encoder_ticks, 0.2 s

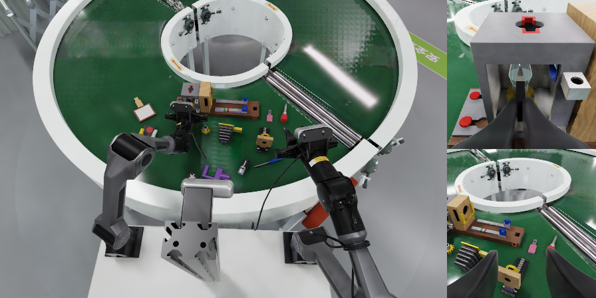R joints 16 41 -42 -1 28 1, 253 -227 291, 91 23 -36, 25 -97 2, 42. L joints -30 124 -61 -38 -48 19, 505 116 60, 97 -4 -26, -4 -100 1, 7. Camera -145 -39 921, 47 1 -88, 4 -100 1
2232,2519,1571,2038,2363,2056,42,1703,3456,1359,1617,1504,2270,7

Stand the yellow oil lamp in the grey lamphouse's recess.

2232,2519,1571,2038,2363,2056,43,1702,3455,1361,1615,1513,2273,0
